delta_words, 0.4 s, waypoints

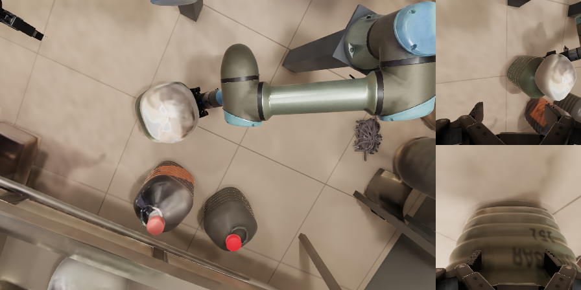R -73 1375 -103, -54 82 -17, 30 0 -95, 88. L -523 894 150, 29 89 -34, 83 -42 -38, 87. Camera 1531, 4 97 -22, 100 -5 0

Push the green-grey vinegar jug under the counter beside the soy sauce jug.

R left 21 up 11 near 5 tipleft 1 L right 0 open 1
